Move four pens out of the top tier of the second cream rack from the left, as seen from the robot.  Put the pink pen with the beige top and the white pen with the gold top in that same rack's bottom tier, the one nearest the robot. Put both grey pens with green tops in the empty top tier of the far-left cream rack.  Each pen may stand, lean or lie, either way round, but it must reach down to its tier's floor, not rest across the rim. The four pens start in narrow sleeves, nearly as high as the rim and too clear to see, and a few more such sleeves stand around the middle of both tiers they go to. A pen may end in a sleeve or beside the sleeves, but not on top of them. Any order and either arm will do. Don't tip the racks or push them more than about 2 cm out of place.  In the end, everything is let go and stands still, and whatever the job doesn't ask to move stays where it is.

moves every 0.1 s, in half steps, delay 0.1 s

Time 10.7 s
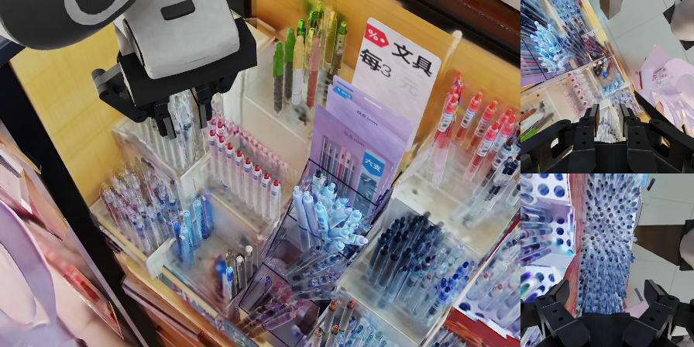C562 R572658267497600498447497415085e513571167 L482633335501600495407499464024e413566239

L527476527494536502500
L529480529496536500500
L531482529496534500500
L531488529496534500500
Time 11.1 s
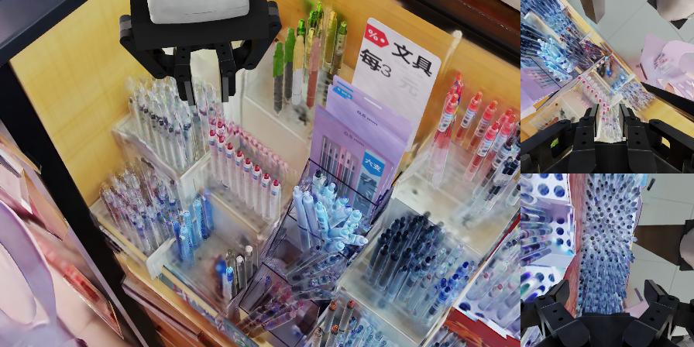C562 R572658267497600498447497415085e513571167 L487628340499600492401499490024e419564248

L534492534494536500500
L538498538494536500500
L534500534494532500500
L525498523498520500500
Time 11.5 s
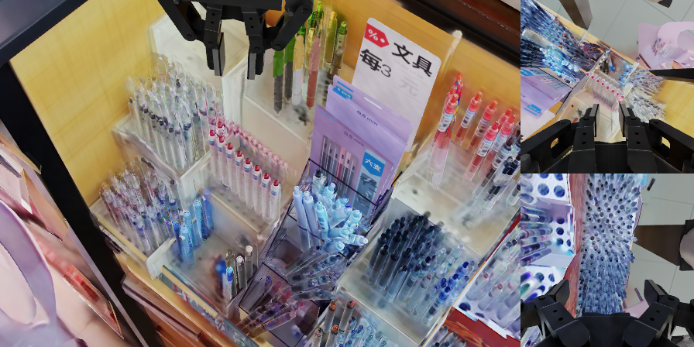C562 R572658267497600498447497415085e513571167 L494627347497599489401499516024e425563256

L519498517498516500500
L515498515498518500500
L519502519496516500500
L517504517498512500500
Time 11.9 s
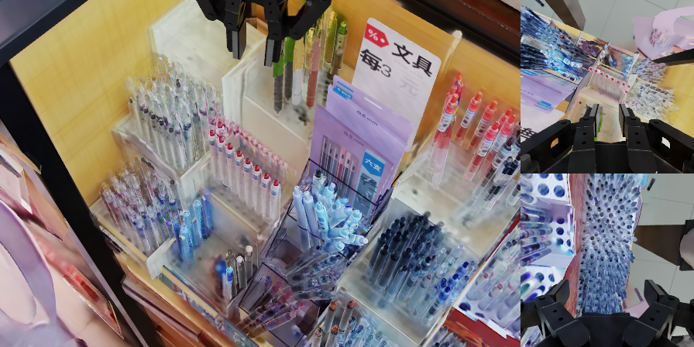C562 R572658267497600498447497415085e513571167 L498627351495599488404499529024e430563261

L512500511498508500500
L510498508498508500500
L510500510498510500500
L513502513498510500500
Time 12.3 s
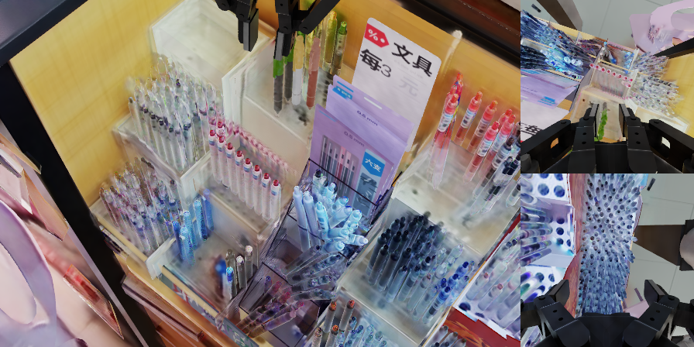C562 R572658267497600498447497415085e513571167 L500628353495599488407500536024e433563264

L514500511498510500500
L510498506
L504498502
hold
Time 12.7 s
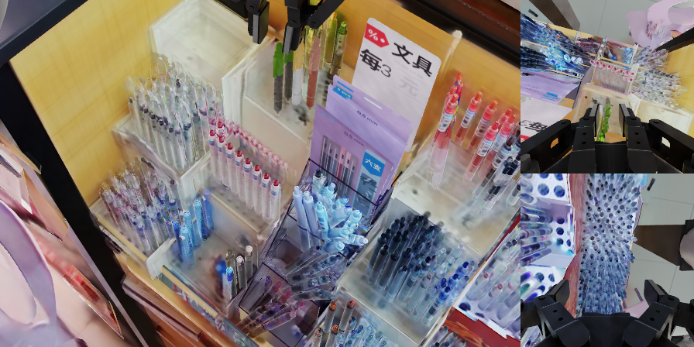C562 R572658267497600498447497415085e513571167 L502628355494599487409500541024e436564266

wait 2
L502510502
L504520504
L506526504
L506518504
L502512502
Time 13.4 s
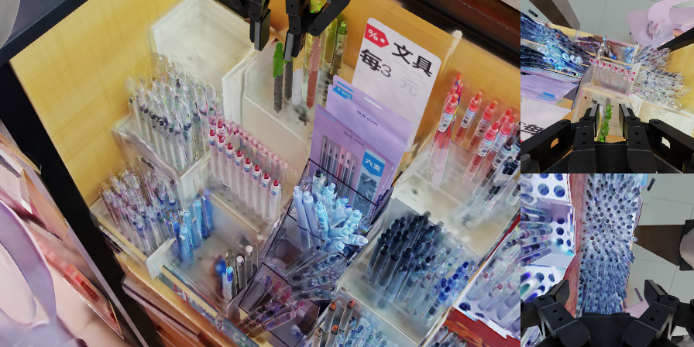C562 R572658267497600498447497415085e513571167 L503631355494599487409500541024e436564267

L502512502
L502518502
L502518502
L502510502
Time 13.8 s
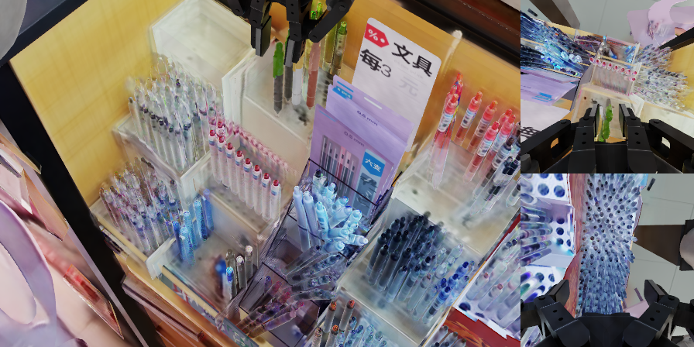C562 R572658267497600498447497415085e513571167 L503634355494599487409500541024e437564267

L502506502500500500476
L502502502500500500476
L502502502500500500480
L502502502500500500489
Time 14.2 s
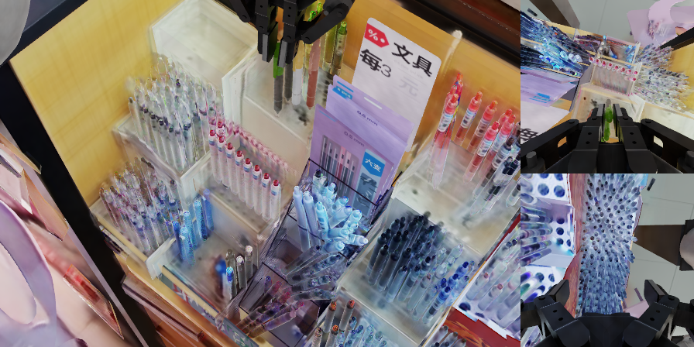C562 R572658267497600498447497415085e513571167 L503634355494599487409500541010e437564267

L502502502500500500491
L502502502500500500491
L500484500500500500491
L498468496
L498440496
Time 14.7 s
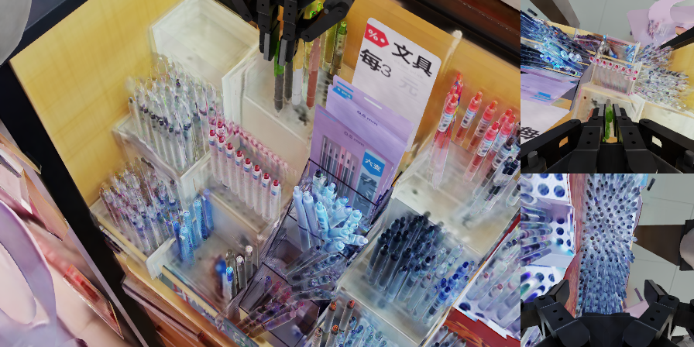C562 R572658267497600498447497415085e513571167 L503633356494599487409500541009e437564267

L496426496
L496452496
L498486498
L500510498
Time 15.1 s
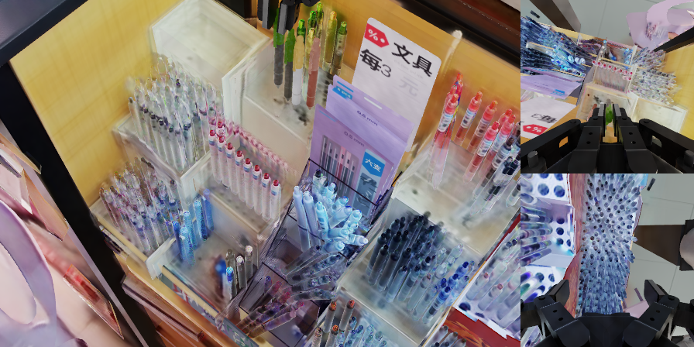C562 R572658267497600498447497415085e513571167 L503622355494599487409500541009e437564267

hold
L498496498
L498496498
hold
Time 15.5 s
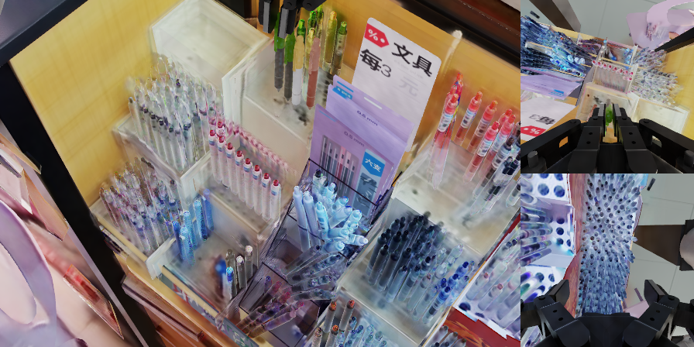C562 R572658267497600498447497415085e513571167 L503623355494599487409500541009e437564267

hold
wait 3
L484498499508498498491
L470496501516496495491
L448494500528496491491
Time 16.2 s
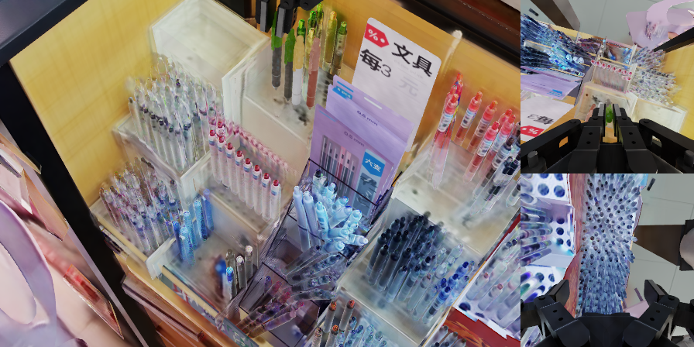C562 R572658267497600498447497415085e513571167 L501623355495599490408499540009e434564264

L438496499533494490491
L440504501535494490491
L446508505535494490491
L457516514535492490491
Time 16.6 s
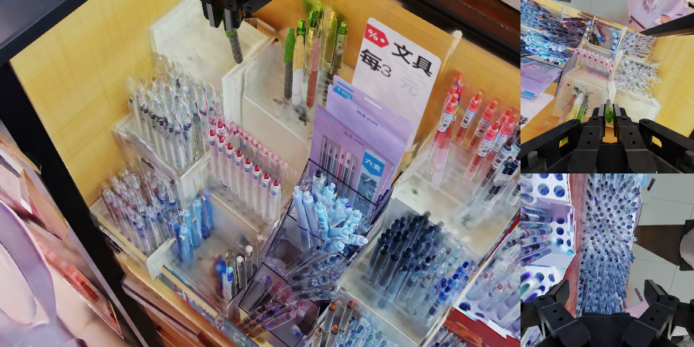C562 R572658267497600498447497415085e513571167 L489621356502599513407497536009e419564250

L465520518535492488491
L471526523535494490491
L475526525535494490491
L477526523535494490491
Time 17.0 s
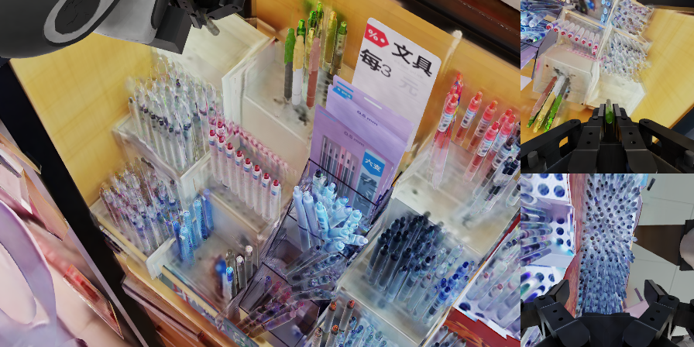C562 R572658267497600498447497415085e513571167 L482625360508593537405497530009e409568238

L475524525537494488491
L473528523537492490491
L475530523535492490491
L485546515533494490491
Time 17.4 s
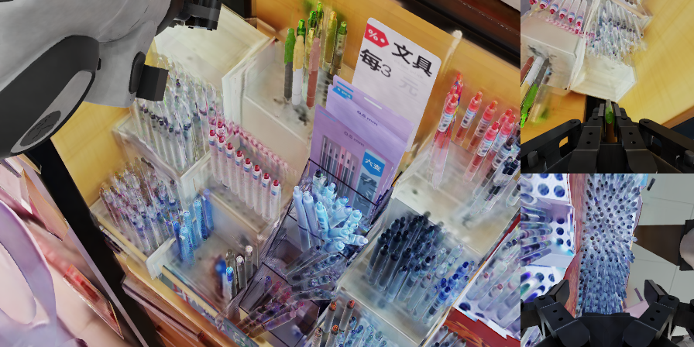C562 R572658267497600498447497415085e513571167 L477630365513580559403498524009e408571229

L492554508528496491491
L498544502518496495491
L502530504512496497491
L504520506510498496491
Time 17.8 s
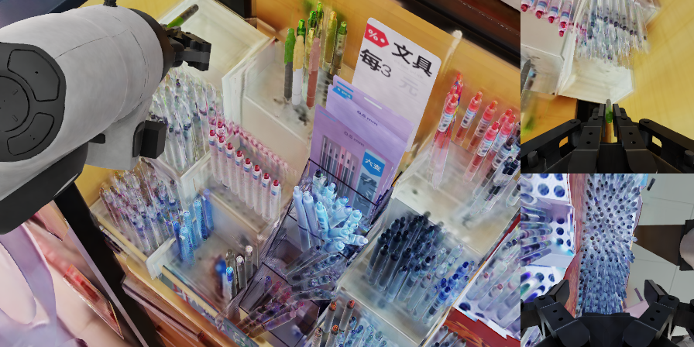C562 R572658267497600498447497415085e513571167 L475639366514568572402499520009e417570224

L502530502510500496491
L500526502508500496491
L502516504
L502514504
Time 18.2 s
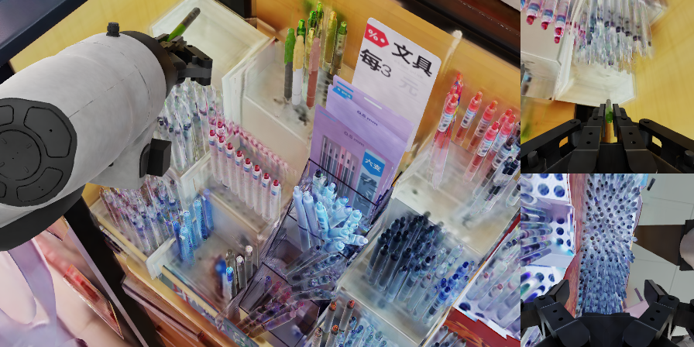C562 R572658267497600498447497415085e513571167 L475644366515563576402500519009e427569224

L502514502
L502514502
L504514502
L502512502
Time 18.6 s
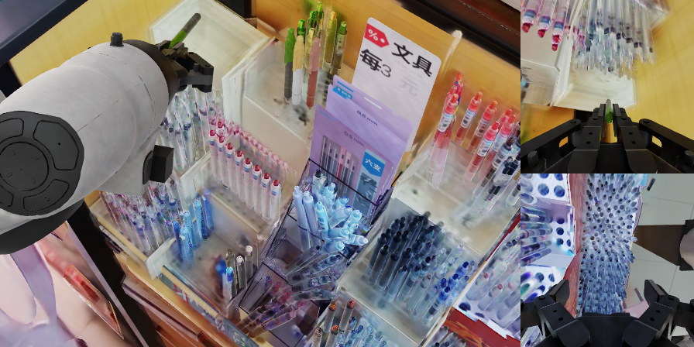C562 R572658267497600498447497415085e513571167 L475647366515563576402500519009e432568226

L502506504
hold
hold
hold
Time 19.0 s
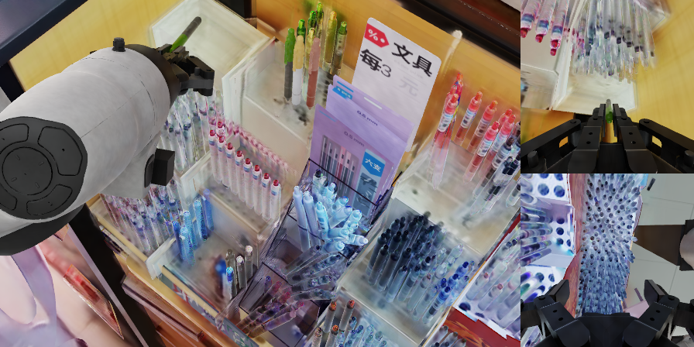C562 R572658267497600498447497415085e513571167 L475649366515563576402500519009e434568227

hold
hold
hold
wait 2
L500500500500500500515
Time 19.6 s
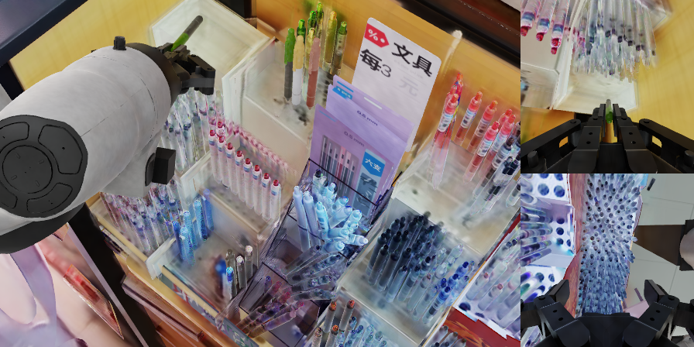C562 R572658267497600498447497415085e513571167 L475649367515563576402500520009e434568227

L500498500500500500515
L500498500500500500515
L500500498500500500506
L501476486496496500500
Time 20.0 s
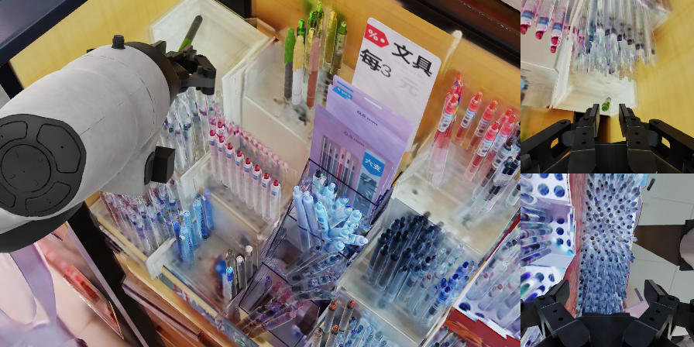C562 R572658267497600498447497415085e513571167 L475648367515563576402500520024e432568226

L501452476494494500500
L516440467484484497500
L526456467476476497500
L535472474470474497500
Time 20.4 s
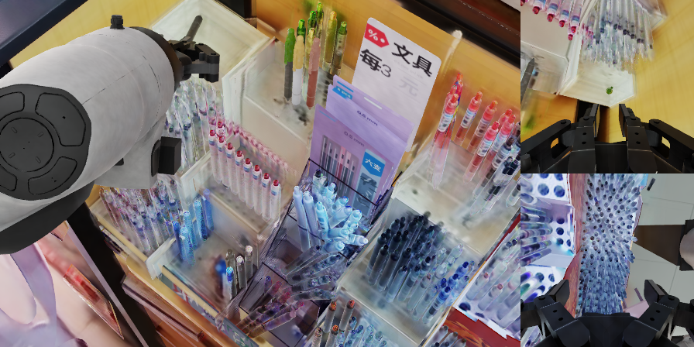C562 R572658267497600498447497415085e513571167 L476640362510568572401503511024e419571221

L537468478472476495500e477492527
L533472476472476495500e490488532
L535474474472474495500
L537472476472474495500
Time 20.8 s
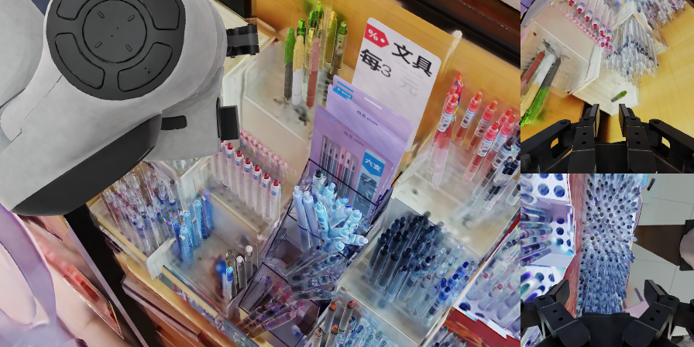C562 R572658267497600498447497415085e513571167 L483634357501581559401507491024e414570225

L537472476472474495500
L541474480472474495500
L545476482472476497500
L558484493472476495500
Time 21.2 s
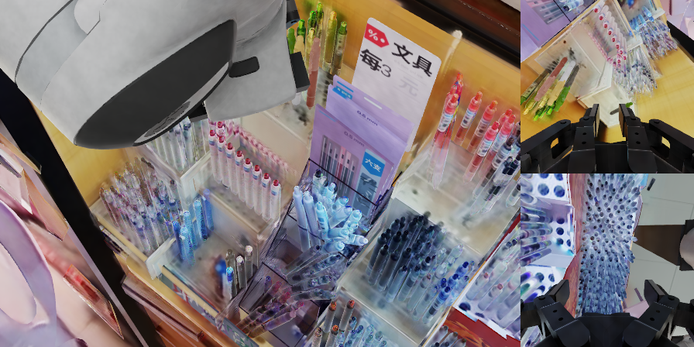C562 R572658267497600498447497415085e513571167 L491629352494591542405507471024e419567233

L566488499470474495500
L564494507476478497500
L554496511482484497500
L542498508486490497500
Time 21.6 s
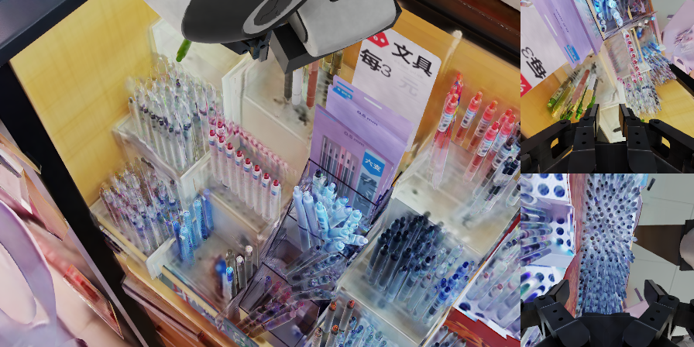C562 R572658267497600498447497415085e513571167 L503628353492597524411503454024e429563247

L532500506488492497500
L524498503492494498500
L520498501494494498500
L516498499494494498500
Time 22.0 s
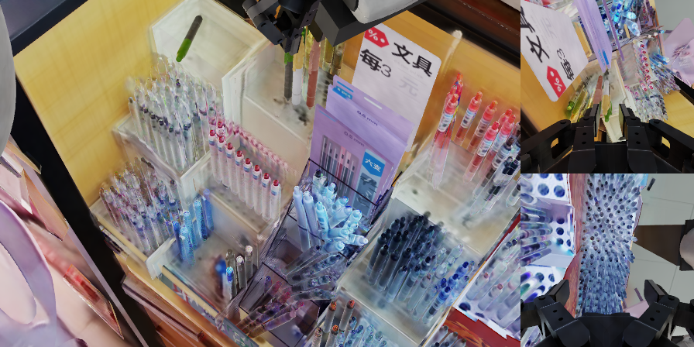C562 R572658267497600498447497415085e513571167 L509628355492598517414502449024e434563255

L518498501494496500500
L518500503494498500500
L516500501494496498500
L516498501494496498500
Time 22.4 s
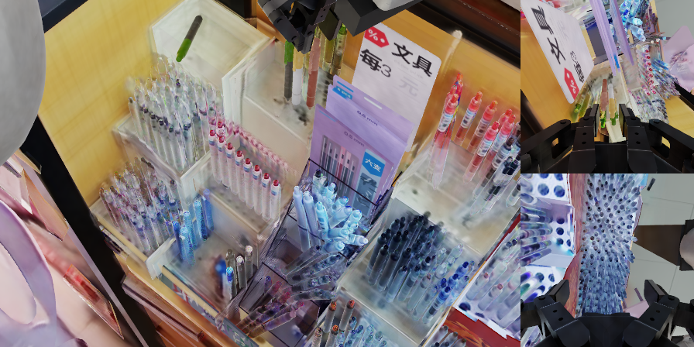C562 R572658267497600498447497415085e513571167 L512628356492599513416500446024e437563258

L514498499
L510498498
L504498496
L500498496
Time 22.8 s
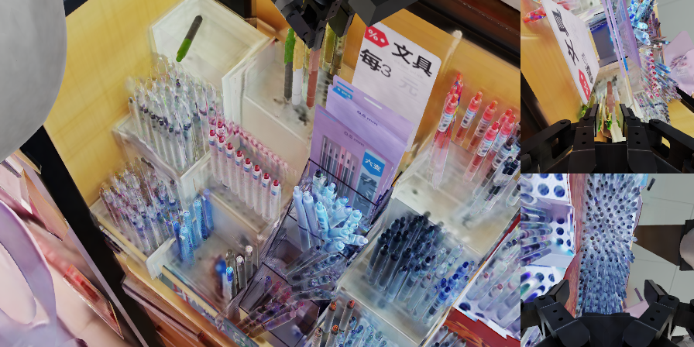C562 R572658267497600498447497415085e513571167 L514628357492599511417500445024e438563260

L500498496
L500498496
hold
hold
hold
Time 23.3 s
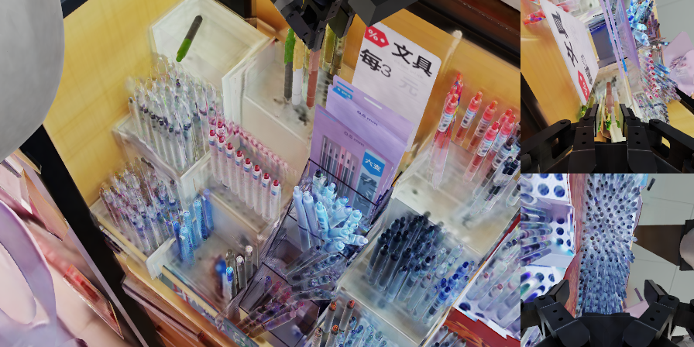C562 R572658267497600498447497415085e513571167 L514628356492599511417500445024e438563260

hold
L498512500
L498520502
L500524502
L500514502
L500510502
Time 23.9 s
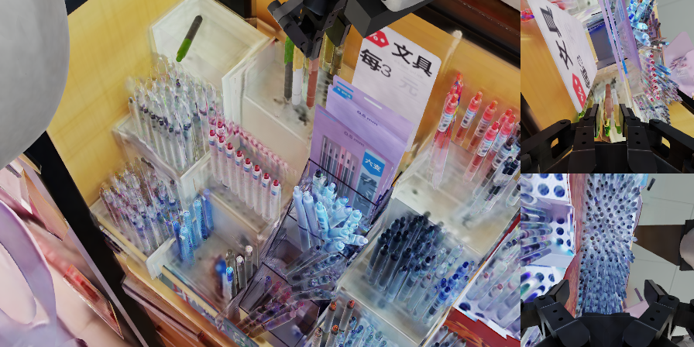C562 R572658267497600498447497415085e513571167 L514631356492599511417499445024e438563260

L500510502
L500516502
L500516502
L500510504
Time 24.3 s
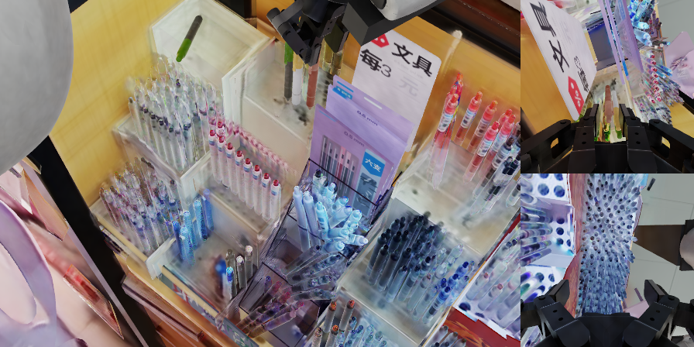C562 R572658267497600498447497415085e513571167 L514634356492599511417499445024e438563260

L502504504500498498476
L502500502500498500476
L502500502500500500480
L502500502500500500489
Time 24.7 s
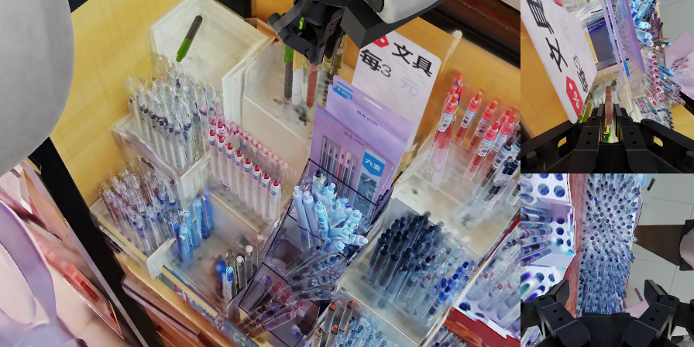C562 R572658267497600498447497415085e513571167 L514635356493599510417500444010e438563260

L502500502500500500492
L502500502500500500492
L500484498500500500492
L498466496
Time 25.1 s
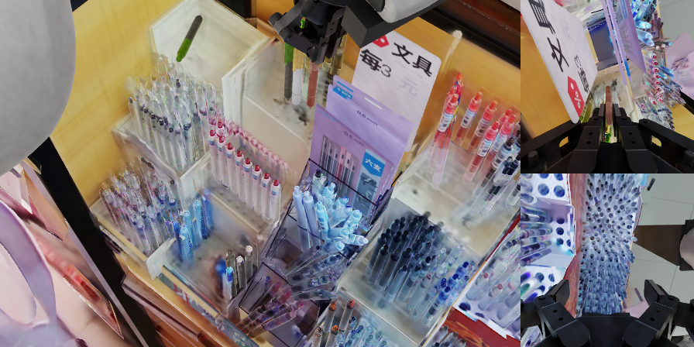C562 R572658267497600498447497415085e513571167 L514634356493599510417500444008e438563260

L496440496
L496428496
L498456496
L500488496
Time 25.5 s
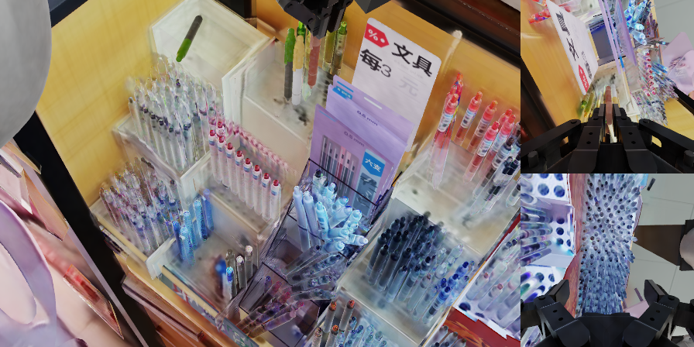C562 R572658267497600498447497415085e513571167 L513623356493599511417500444008e438563260

L500510498
L502504500
hold
hold
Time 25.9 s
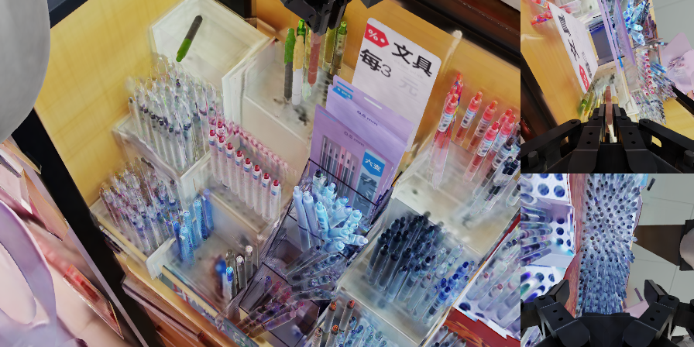C562 R572658267497600498447497415085e513571167 L513623356492599510417500444008e438563260

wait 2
L488500489500510500492
L479500481498518500492
L465498468496528500492
L460500464496536500492
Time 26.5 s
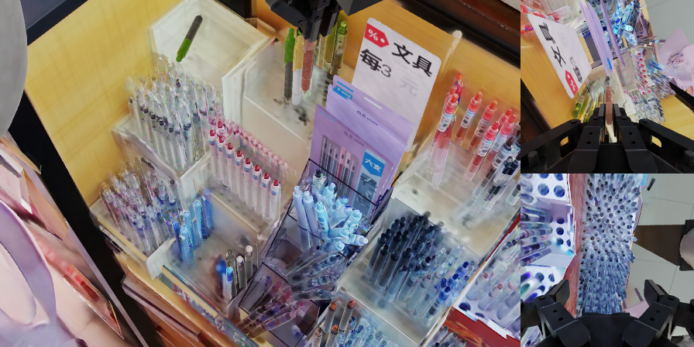C562 R572658267497600498447497415085e513571167 L511623353493599510412499453008e435563256

L456502460496538500492
L456502460496536500492
L458506462496536498492
L458510462496538500492
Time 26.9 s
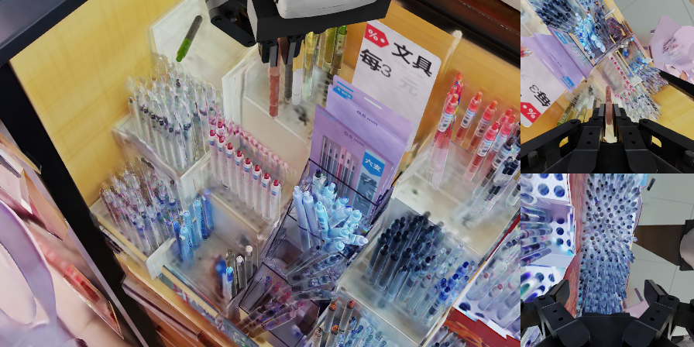C562 R572658267497600498447497415085e513571167 L502623345496600508402497479008e428563247

L454516460496538500492
L456518460498538500492
L456530460496538500492
L456538462496538498492
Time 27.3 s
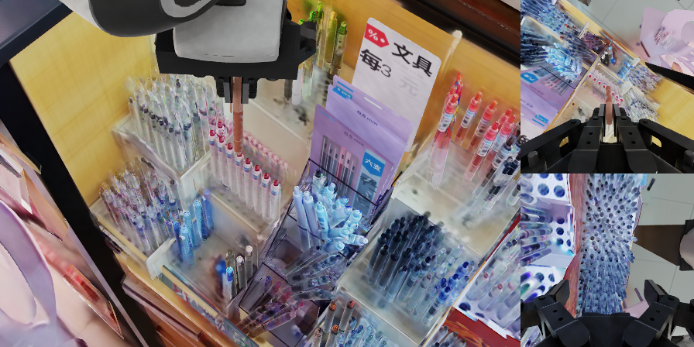C562 R572658267497600498447497415085e513571167 L492626336497600506400497508008e419565239

L463552470496536498492
L471560477498532500492
L485548487500522500492
L494552496500518500492
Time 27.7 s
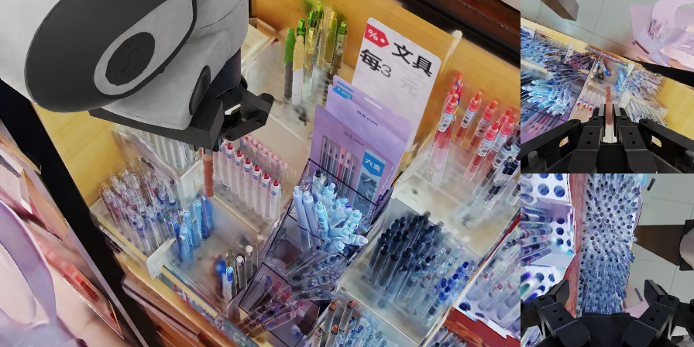C562 R572658267497600498447497415085e513571167 L485636330499600503405498532008e412568234

L496558500500520500492
L496576500498522502492
L500550504500514500492
L500544506500512500492
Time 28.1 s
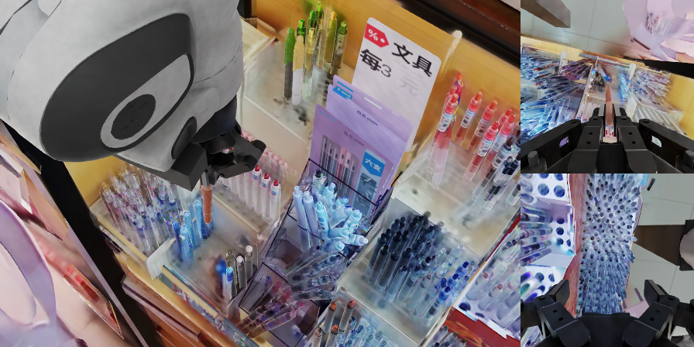C562 R572658267497600498447497415085e513571167 L484649329499600502411499545008e410568235

L502552506500516500492
L502578504498518500492
L504556508500512500492
L502548506500512500492
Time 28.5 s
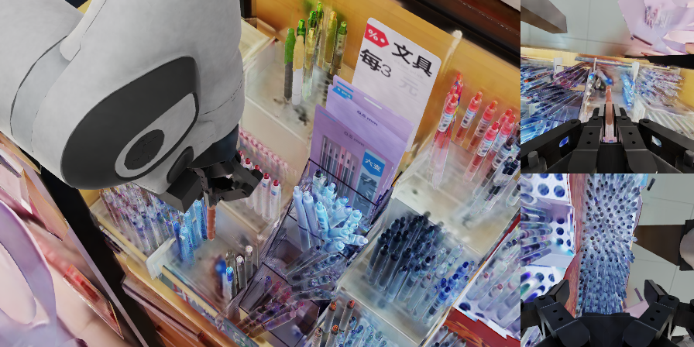C562 R572658267497600498447497415085e513571167 L485661329500600500416500554008e412567239

L502554504500516500492
L502578506500516500492
L502554508500510500492
L504544506
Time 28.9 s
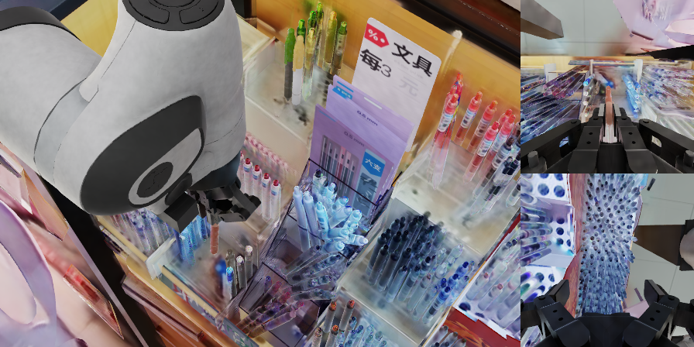C562 R572658267497600498447497415085e513571167 L485673330500600500422500563008e415565243

L502546506500504500492
L504562504
L504552504
L504532504
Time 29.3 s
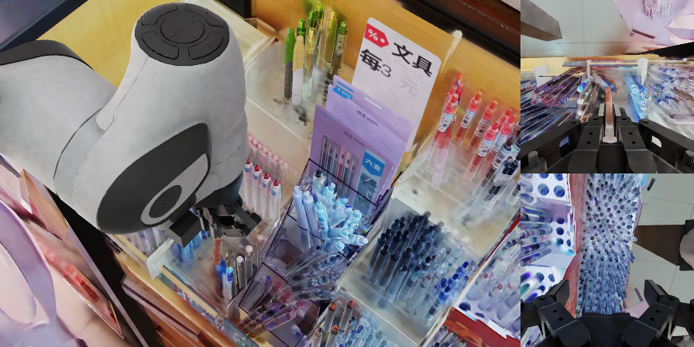C562 R572658267497600498447497415085e513571167 L485683330500600499424501564008e419564249

L500526504
L500520504
L502516504
L502514502
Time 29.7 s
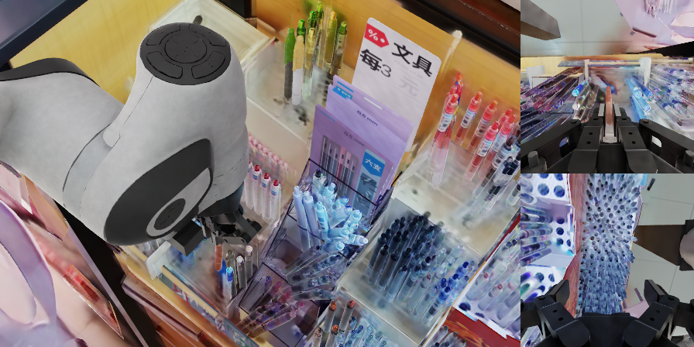C562 R572658267497600498447497415085e513571167 L485688330500600499424500564008e422563252

L502518502
L502518502
L502514504
L502514502
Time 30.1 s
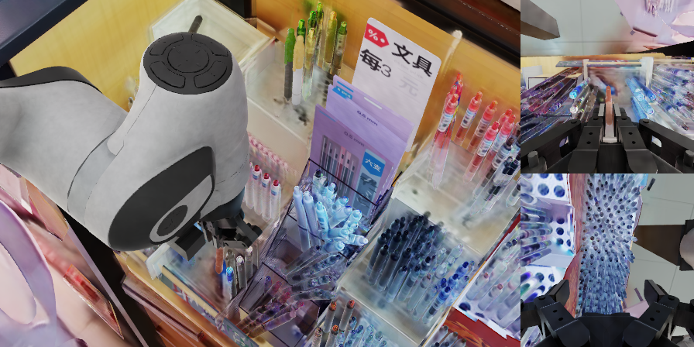C562 R572658267497600498447497415085e513571167 L485691330500600500424500564008e423563253

L502512502
L502506502
hold
hold
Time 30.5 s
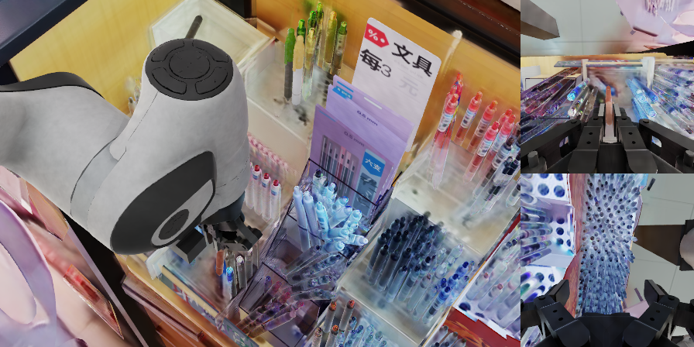C562 R572658267497600498447497415085e513571167 L485692331500600500424500564008e425563254

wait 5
L500500500500500502514
L500500500500500502509
L500500500500500500508
hold
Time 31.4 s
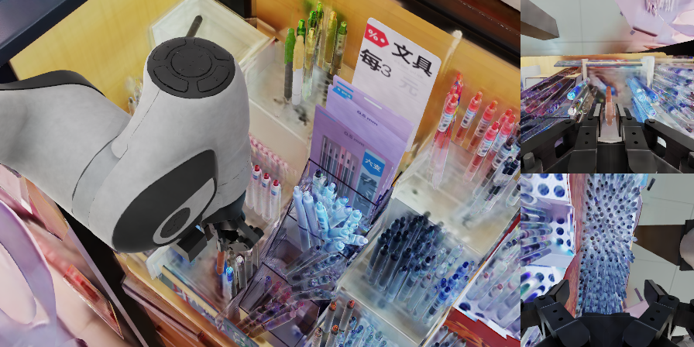C562 R572658267497600498447497415085e513571167 L485692331500600499424500565017e424563254

L498476498
L496452496
L496418494502492500500
L494406496504484500500
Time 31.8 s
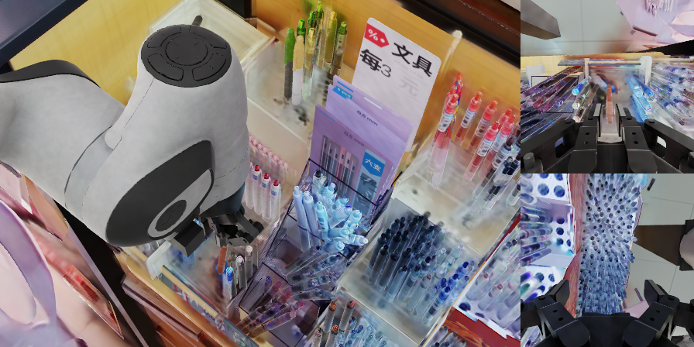C562 R572658267497600498447497415085e513571167 L485686330501600500423501564017e421564251

L496398498504476502507
L496394498504472500507
L498390500504470500505
L498392498504468500500
